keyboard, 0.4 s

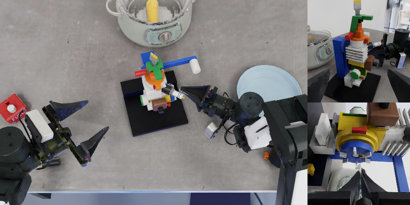R 86 777 388, -90 0 44, -2 -100 -4, 0. L -136 657 259, 78 13 62, 62 -1 -78, 80. Camera 878, 0 91 41, 100 0 0

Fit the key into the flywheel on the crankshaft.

R> a8 f1 s2 e1
